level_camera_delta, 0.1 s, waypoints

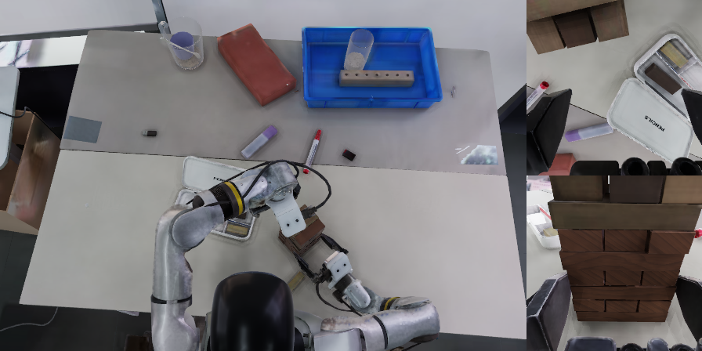R 103 1050 241, -63 15 76, 77 2 64, 70. L 18 929 302, -2 100 5, -89 1 -46, 80. Camera 1086, 0 93 37, 100 0 0

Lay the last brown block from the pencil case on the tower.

R500499500500499499487 L444538516504533504501
